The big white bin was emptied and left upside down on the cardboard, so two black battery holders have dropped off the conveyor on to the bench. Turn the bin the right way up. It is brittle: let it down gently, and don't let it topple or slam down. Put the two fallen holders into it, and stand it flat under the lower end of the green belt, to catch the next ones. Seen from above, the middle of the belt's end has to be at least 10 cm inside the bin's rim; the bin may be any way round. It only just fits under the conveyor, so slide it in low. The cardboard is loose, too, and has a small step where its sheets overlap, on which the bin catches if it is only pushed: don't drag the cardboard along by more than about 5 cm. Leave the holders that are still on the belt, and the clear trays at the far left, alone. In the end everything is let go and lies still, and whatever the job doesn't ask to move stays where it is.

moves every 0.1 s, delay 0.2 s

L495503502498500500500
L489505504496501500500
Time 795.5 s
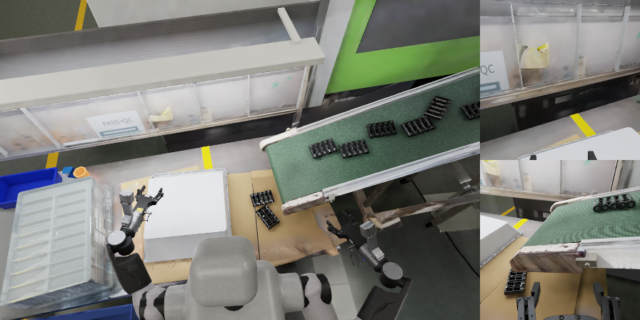C557 R595763349455528585588500547070e581765228 L408764384519527594598499481071e425789259

L478510508491501501500
L470513511488501501500
L476508509491501501500
L476509510491501501500
L473513511489502501500
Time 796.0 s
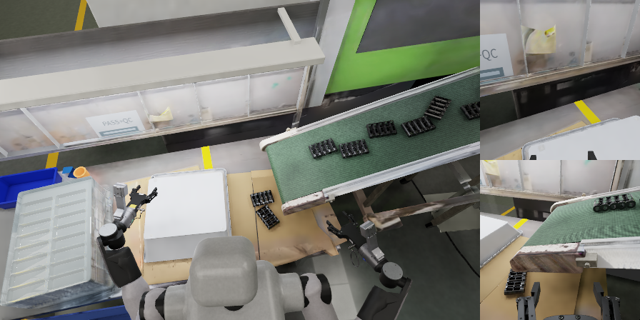C557 R595763349455528585588500547070e581765228 L399768387520539590598497479071e414785264

L471512511489502502500
L471512511489501502500
L469514512488501501500
L471513511489501501500
L473516512489501501500
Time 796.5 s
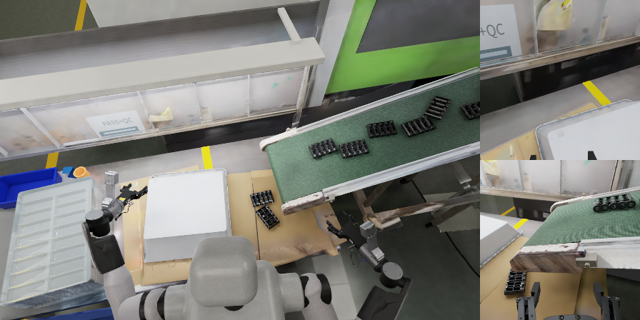C557 R595763349455528585588500547070e581765228 L385775392522557579597495477071e397775272

L475521515489502501500
L477519514491501501500
L481521515492500501500
L485525517492501501500
L487527518493501501500e494482524
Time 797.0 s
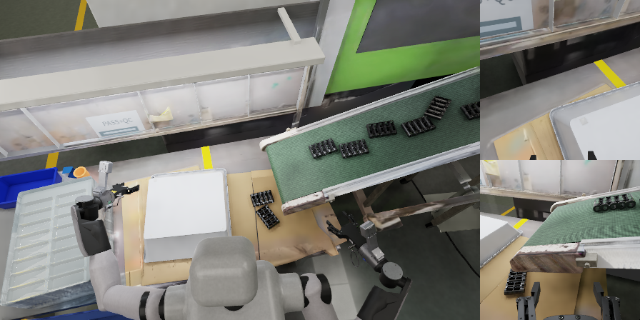C557 R595763349455528585588500547070e581765228 L373785399522570568597492476071e388764282

L492514511496500500500
L492512508496500500500
L492513509496501500500
L493515510496501501500
L495512509
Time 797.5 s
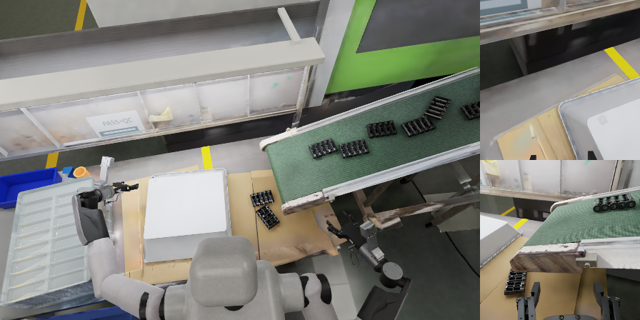C557 R595763349455528585588500547070e581765228 L369794404523575562597490476071e386758290

L497509507498500500500
L497508505
L498506505498501500500
L498506504
L499505505498500500500
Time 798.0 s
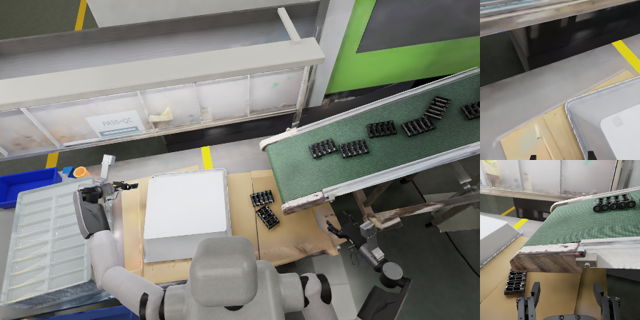C557 R595763349455528585588500547070e581765228 L366799408523578558597490476071e387755296

L499506504
L500505504e498493505
L499503502e497494502
L497501499
L498500499
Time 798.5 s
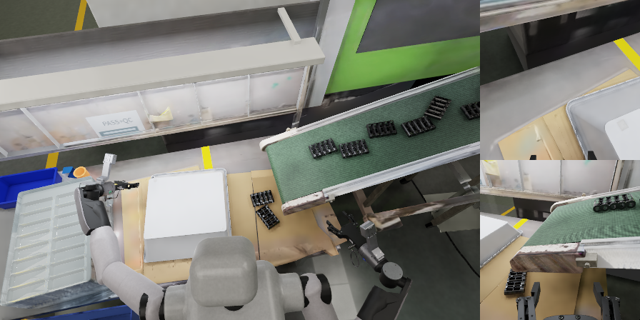C557 R595763349455528585588500547070e581765228 L366802410523579557596489476071e388753299

hold
hold
R498484509503500500500e506502506
R492444529511499500500e522506521
R480399544519498499500e540507540
R465379540521495497500e547504552
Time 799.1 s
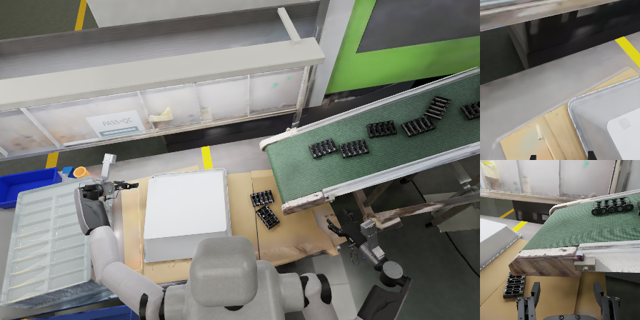C557 R595758352455524586588499547070e583765231 L366802409523579557596489476071e388753299

R458390524518494496500e543499551
R467426509512496496500e529496536
R484468502506498497500e512497517
R496492500
hold
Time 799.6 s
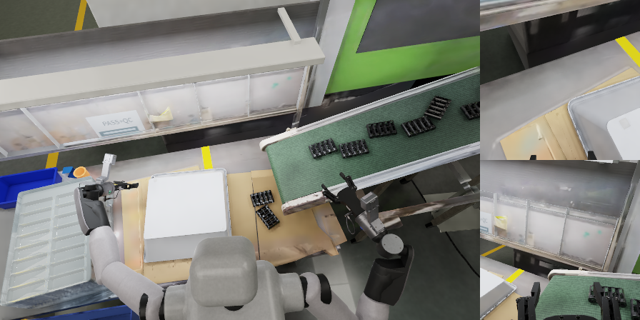C557 R580712365450503587585484550070e600766249 L366802409523579556596490476071e387753299

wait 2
R499499501e501500501
R499500503500499501500e501501503
R498500506500499504500e500503505
R497500508500498506500e499505508
R496501511500498507500e499507510
R495501514500497509500e498508513
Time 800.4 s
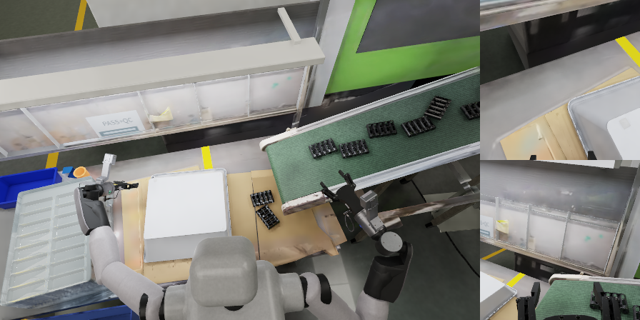C557 R579712367449500586585487551070e600767252 L366802409523579556596490476071e387753299

R492501517500496511500e498509515
R491502520500496512500e498509518
R487503522500496512500e497510520
R484504524499495513500e497510523
R480504526498493514500e497510526
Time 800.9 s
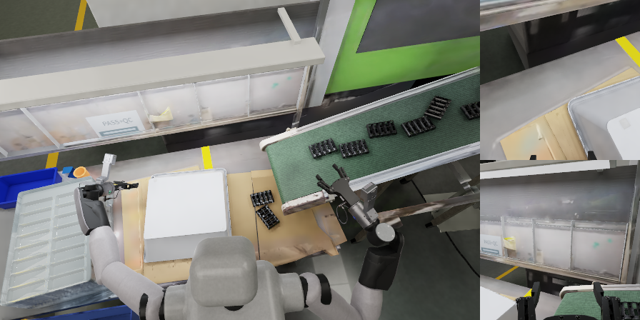C557 R576714376445490583583503556070e599771260 L366802409523579556596490476071e387753299

R476505529497493514500e496509529
R470506531496493513500e496508530
R464507531495492512500e496507532
R459508531494491512500e496505533
R454509531494490511500e496503535
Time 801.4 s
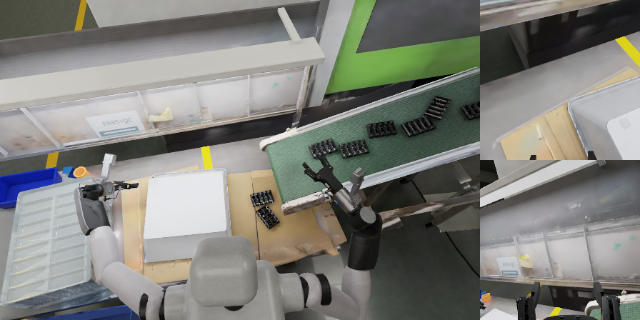C557 R563717390439482577573526564070e598775273 L366802409523579556596490476071e387753299

R448511530493490508500e495501536
R443513528491490506500e495499537
R438514524491489505500e495497537
R435517521490489503500e495494537
R434520519490490500500e495492537
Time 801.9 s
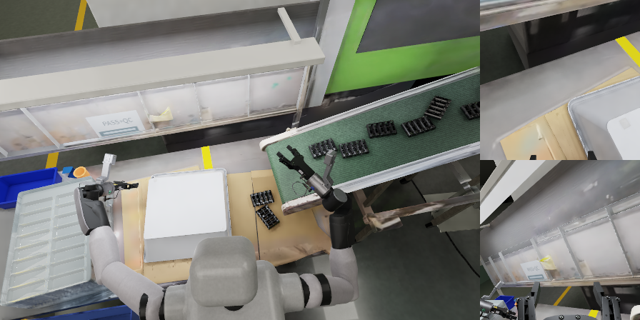C557 R536724405429483568556546569070e595775290 L366802409523579556596490476071e387753299

R433523515490491497500e495490537
R434527511489491495500e495487536
R436531507490492493500e495485534
R441535505490493491500e495483533
R447540502490494489500e496481531
